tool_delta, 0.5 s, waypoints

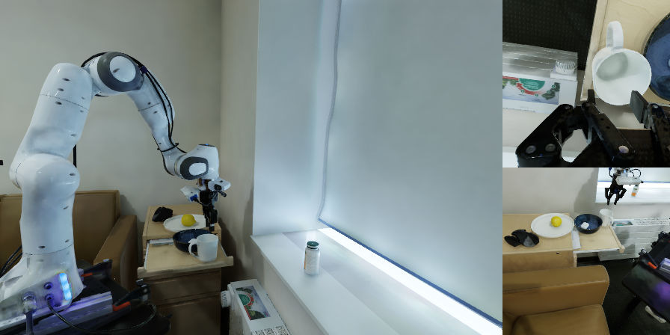R -172 396 1087, 0 100 8, -41 -7 91, 45. Camera 709, 0 13 99, 100 0 0

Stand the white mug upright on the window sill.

R512480497500504504499
